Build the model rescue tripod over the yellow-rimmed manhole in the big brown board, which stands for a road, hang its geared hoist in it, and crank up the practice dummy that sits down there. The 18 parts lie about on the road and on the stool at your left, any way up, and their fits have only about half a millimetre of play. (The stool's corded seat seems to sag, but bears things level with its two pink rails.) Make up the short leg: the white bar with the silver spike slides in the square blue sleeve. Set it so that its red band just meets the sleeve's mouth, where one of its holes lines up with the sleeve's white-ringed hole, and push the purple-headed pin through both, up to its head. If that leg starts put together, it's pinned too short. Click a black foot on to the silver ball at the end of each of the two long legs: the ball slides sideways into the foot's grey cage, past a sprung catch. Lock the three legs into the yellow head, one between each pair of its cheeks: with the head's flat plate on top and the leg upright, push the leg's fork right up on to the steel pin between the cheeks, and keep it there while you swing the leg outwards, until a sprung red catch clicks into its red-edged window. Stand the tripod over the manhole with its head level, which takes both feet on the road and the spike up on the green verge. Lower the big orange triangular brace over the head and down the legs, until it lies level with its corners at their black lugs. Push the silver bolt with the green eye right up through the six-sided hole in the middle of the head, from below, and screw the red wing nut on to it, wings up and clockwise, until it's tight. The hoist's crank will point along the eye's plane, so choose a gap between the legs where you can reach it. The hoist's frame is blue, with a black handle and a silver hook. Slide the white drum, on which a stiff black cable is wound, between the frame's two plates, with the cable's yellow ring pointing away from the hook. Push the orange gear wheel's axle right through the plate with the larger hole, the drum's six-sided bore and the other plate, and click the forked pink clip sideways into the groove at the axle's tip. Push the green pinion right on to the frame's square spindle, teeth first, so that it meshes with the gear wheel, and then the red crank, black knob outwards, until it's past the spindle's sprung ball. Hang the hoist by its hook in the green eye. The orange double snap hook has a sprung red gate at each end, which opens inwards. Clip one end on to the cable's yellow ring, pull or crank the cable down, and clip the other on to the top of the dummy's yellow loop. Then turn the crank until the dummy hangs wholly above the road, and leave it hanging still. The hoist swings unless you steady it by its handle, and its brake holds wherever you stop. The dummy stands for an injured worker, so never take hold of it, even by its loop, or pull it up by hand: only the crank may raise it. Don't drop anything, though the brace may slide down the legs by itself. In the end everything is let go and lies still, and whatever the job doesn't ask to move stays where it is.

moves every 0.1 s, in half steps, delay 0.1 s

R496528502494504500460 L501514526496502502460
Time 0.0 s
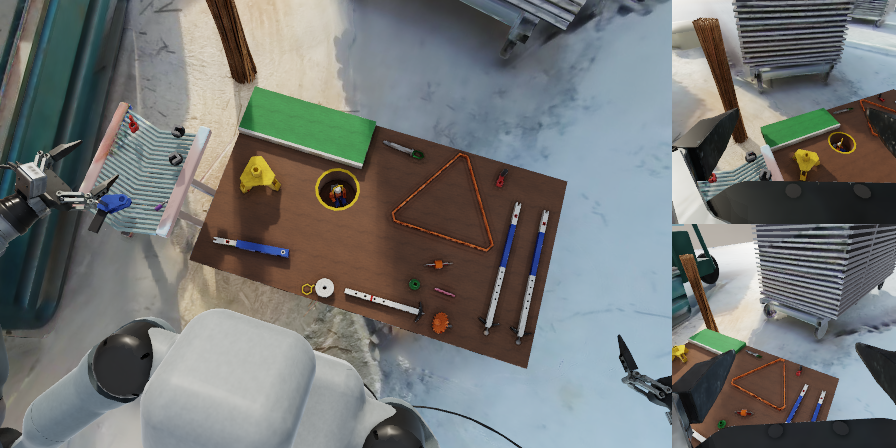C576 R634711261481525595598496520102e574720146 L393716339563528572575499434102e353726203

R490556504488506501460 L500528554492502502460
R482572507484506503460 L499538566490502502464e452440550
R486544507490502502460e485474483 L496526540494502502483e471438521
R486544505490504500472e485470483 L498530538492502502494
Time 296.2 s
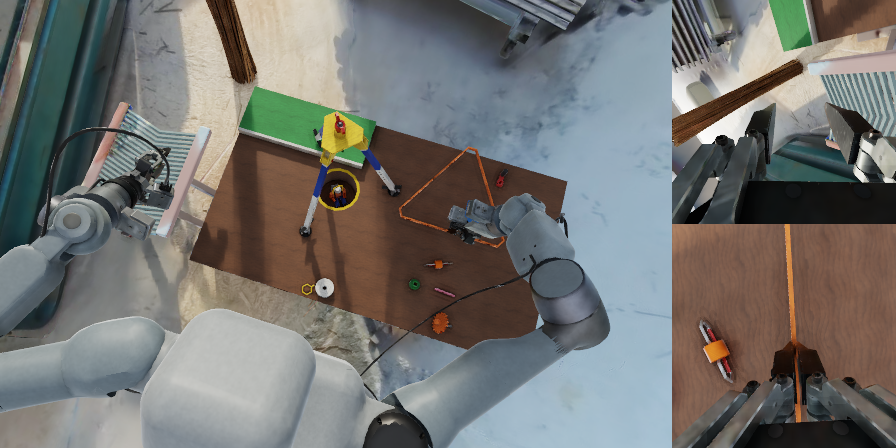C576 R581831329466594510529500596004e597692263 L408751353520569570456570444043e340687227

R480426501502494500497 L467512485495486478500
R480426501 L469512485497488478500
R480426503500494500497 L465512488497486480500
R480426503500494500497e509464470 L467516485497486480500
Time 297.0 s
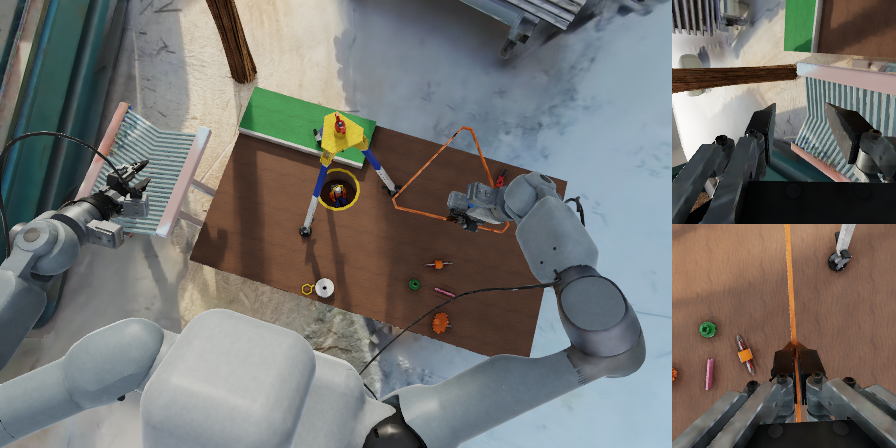C576 R574802330466594508522499597004e599675254 L397756346528564571490576436043e347687209

R478424507502494502497 L465518486497486480500e515490473
R478424507502494500497 L467522483495486480500
R476426507502494500497 L469522483495486478500
R476426505502494500497 L467520485497486478500
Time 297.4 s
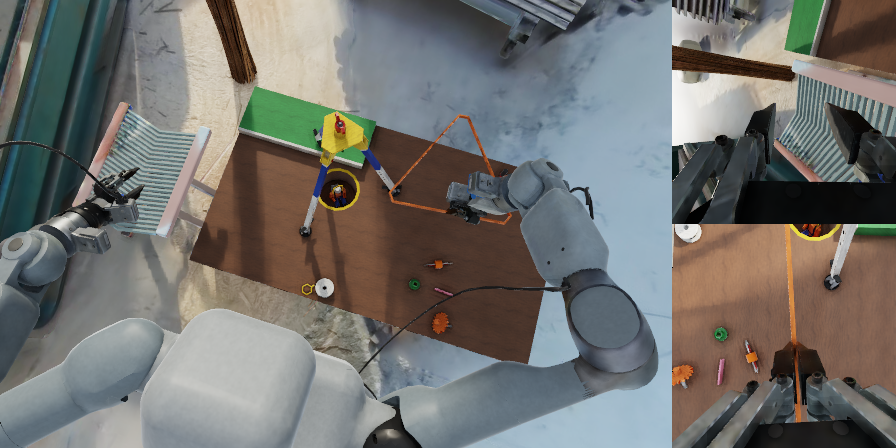C576 R571788331466594507518499598004e598668250 L391760343531561573508574434043e350687203

R474426507502494502497 L465520486497488480500
R472426507502492502497e499480480 L465520486497488480500
R472426507502492500497e499482482 L465520486497486478500
R472426509502492500497 L467520485497486478500
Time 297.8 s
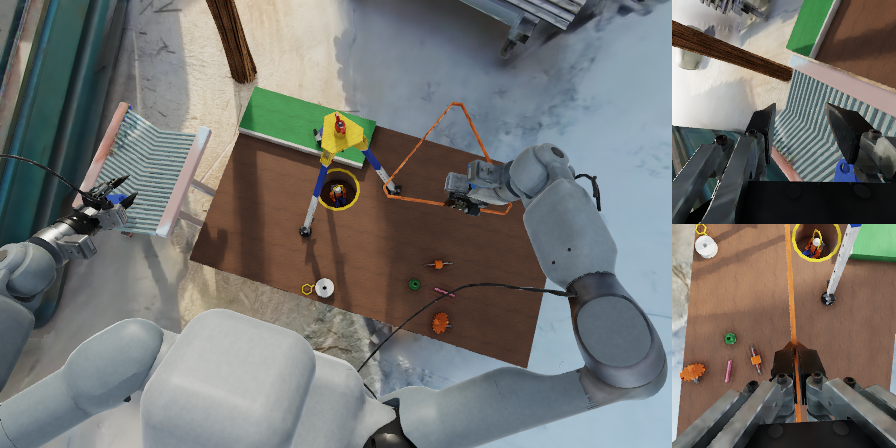C576 R566774332465593506513499599004e597663247 L385763340534557574525571434043e352688199

R472426509504492500497 L467522485497486480500
R470428509504492500497 L467522485497486480500
R468428507502492500497 L467524485497486478500e504496494
R466428508502490500497 L465524486497486478500e502496498
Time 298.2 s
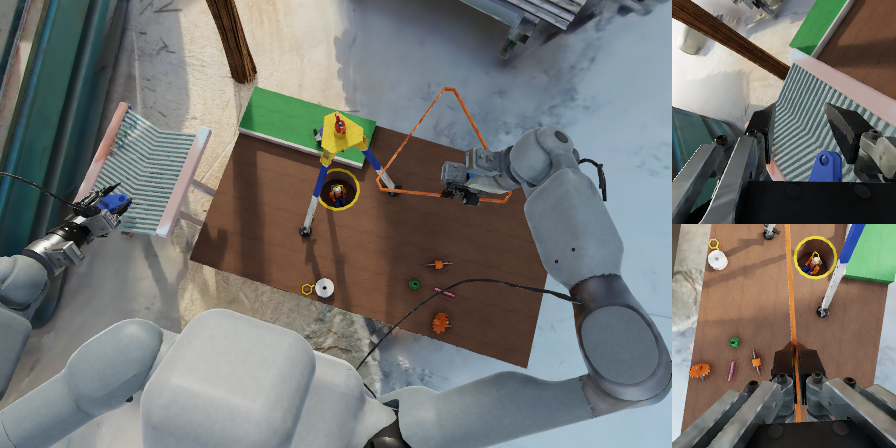C576 R561760333464593505508498600004e595658245 L380767337536553577542565436043e354689196

R470428509502492500497 L465528482495488480500
R472428511502492500497 L465526484495488480500
R472428511504492500497 L465526484497486478500
R470426511504492500497 L465526484497486478500
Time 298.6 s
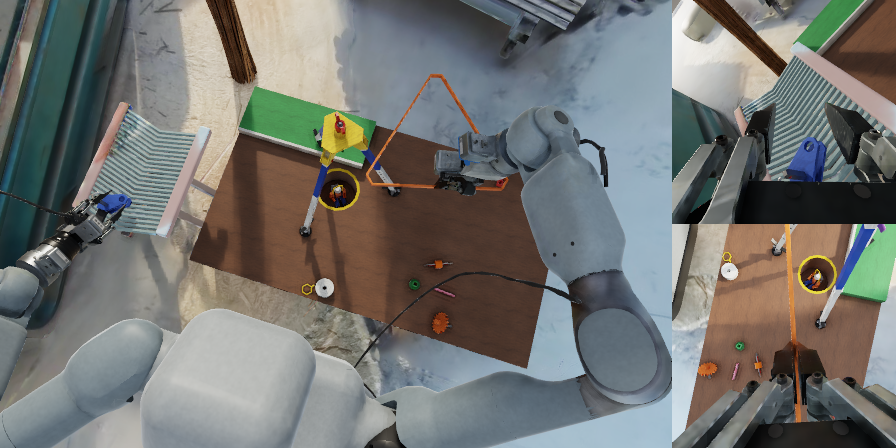C576 R554745334464593503501497600004e591652246 L373772334537549579559554440043e354690195

R468428511504490500497 L465528484497488480500
R465430514504490500497 L467526483497488480500
R465432514504490502497 L467526483495486480500
R459436514504486500497e465466514 L467528483495486480500
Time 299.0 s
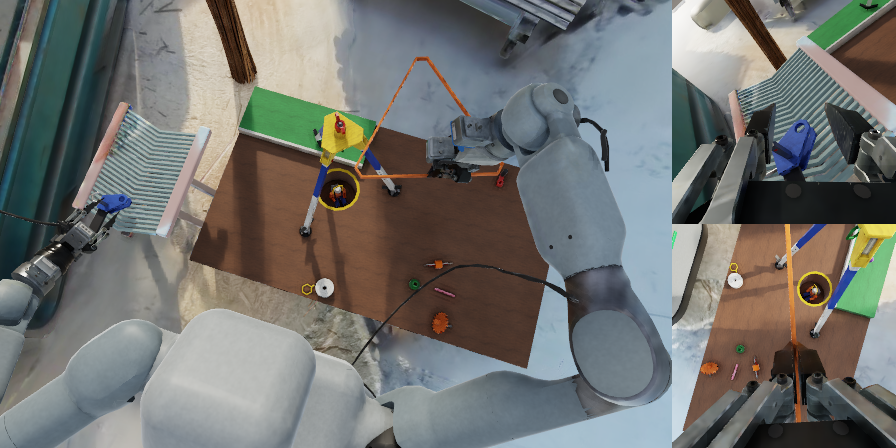C576 R547732336463593502493495600004e586647247 L368777331536545581572542445043e355693194

R453440514504484500497e459464520 L467528483497488478500
R451444514502484500497 L467530483497488478500
R449450516504484500497 L465532484497486480500
R441454519504482500497 L469532483497488480500
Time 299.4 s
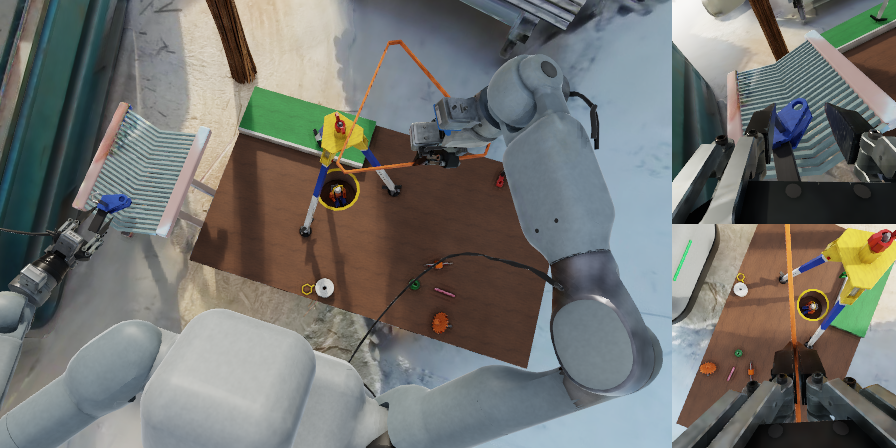C576 R539723339464593499483494598004e580643251 L363782328536541584581531450043e355695194

R437458515504482500497 L469532483497488480500
R437488517504482502497e457482530 L465534484497486480500
R435516517504480502497e459488534 L467536483497488478500
R447530514502482498497 L471534485497488480500
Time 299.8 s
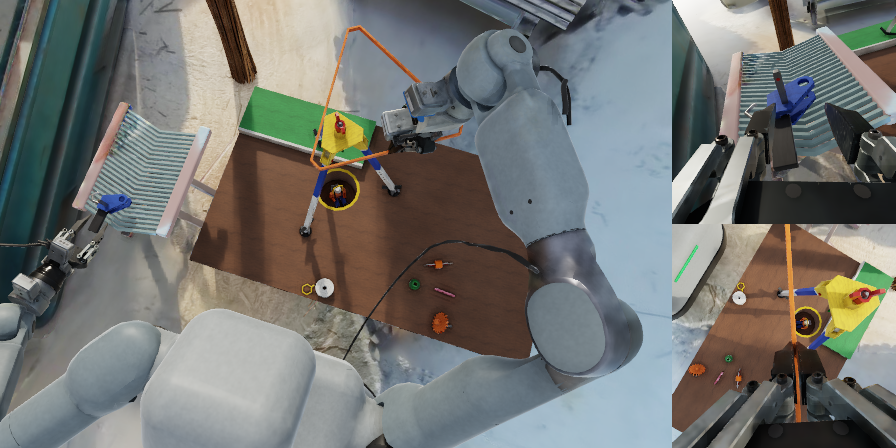C576 R524721342464593496468492594004e573640257 L356789324534537586590515459043e355700194

R466516508502490500497 L480522491498492490500
R476516507502494500497 L486516493498496492500e510528490
R478522505502494500497 L484514493500496490500e511532487
R474528503500492500497 L480514493500492490500
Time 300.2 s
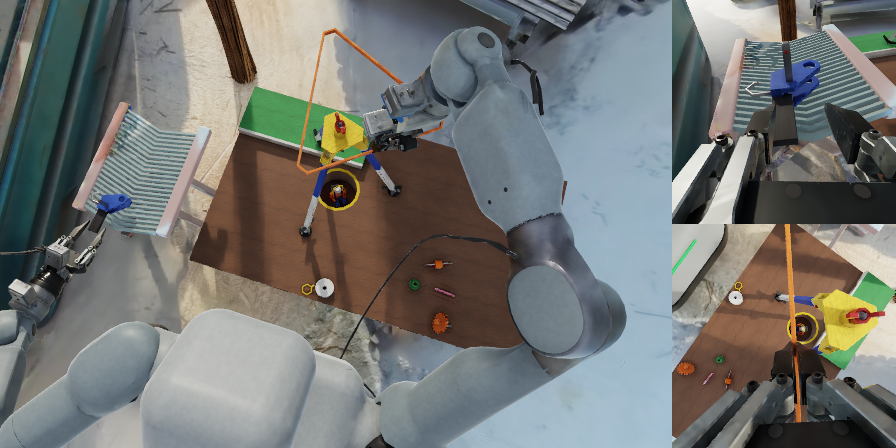C576 R519725344464593495463491593004e569640261 L354792323533535587592507462043e355704194

R478524501500492500497e481496513 L486514493498494492500
R482518503e482492509 L490512494498496494500
R490512500500498500497 L490510494
R492510500500498500497 L492508496500498496500e508518494
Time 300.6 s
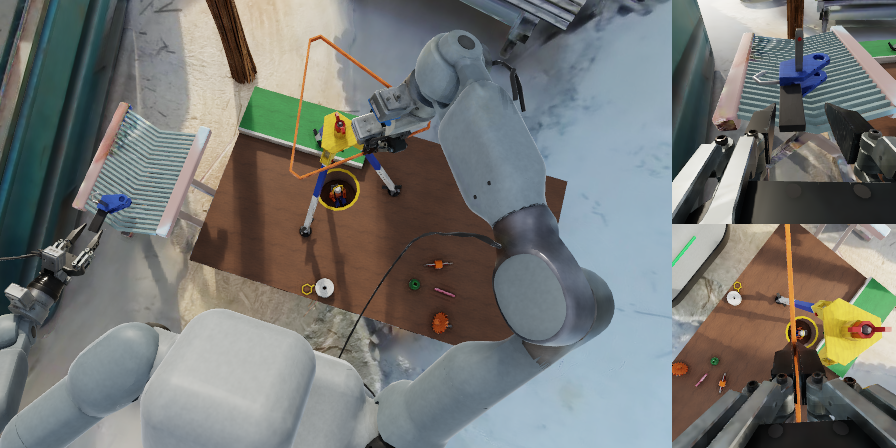C576 R517727344464593494461490591004e567640263 L352794322532535588593504464043e356707193

R490510500500496500497 L492506496e510520492
R490510500 L492506498500496498500
R492508500 L492506498500498498500
R492508500502498502497 L496506496500498496500
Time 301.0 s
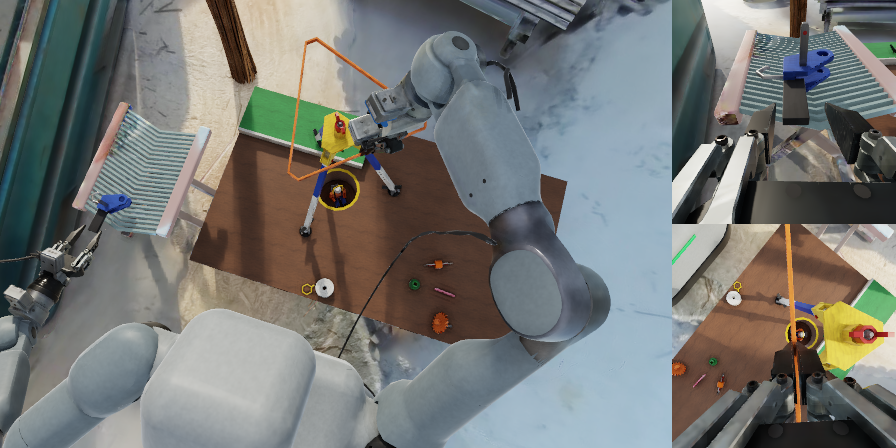C576 R515730345464593494459490591004e566641264 L351795322532534589594501466043e357710192

R492508500 L494506496
R494504498e492496500 L496504498
Re492494500 L496502498
hold
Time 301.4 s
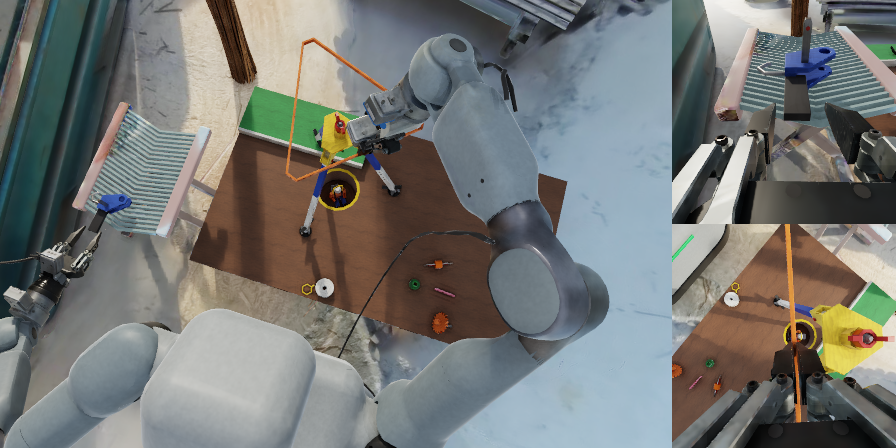C576 R515730345464593494459490590004e566641265 L351796321531534589594500467043e357710192

hold
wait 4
R500530500
R500560500498498500497
R502564494
